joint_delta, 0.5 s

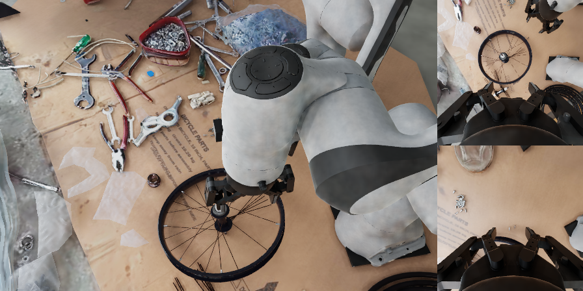R joints 15 -20 41 -169 26 152 111, 214 9 99, 1 -1 -100, -82 57 -2, 70. L joints 0 -40 1 -154 -1 113 45, 328 231 299, -2 -2 -100, -100 -2 2, 85. Camera 418 468 861, -9 -54 -84, -99 15 0

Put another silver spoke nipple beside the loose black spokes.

R495503496499511499471499
